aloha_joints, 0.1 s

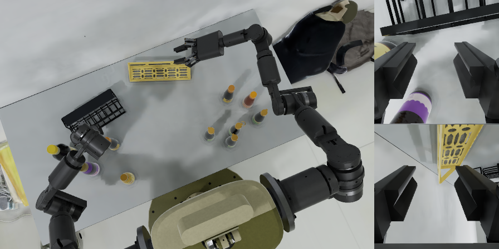R joints -50 84 102 -43 53 81 91, 633 -146 99, 28 78 -56, -93 36 4, 39. L joints -127 -82 146 -103 -25 118 -61, 460 301 97, 17 14 -98, 2 -99 -14, 38. Camera 121 34 1503, 17 -7 -98, -39 -92 0
[-2.218, -1.426, 2.556, -1.804, -0.433, 2.051, -1.072, 0.49, -0.866, 1.473, 1.788, -0.752, 0.918, 1.407, 1.593, 0.50]

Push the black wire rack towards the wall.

[-2.184, -1.442, 2.537, -1.789, -0.385, 2.043, -1.041, 0.51, -0.866, 1.473, 1.788, -0.752, 0.918, 1.407, 1.593, 0.51]
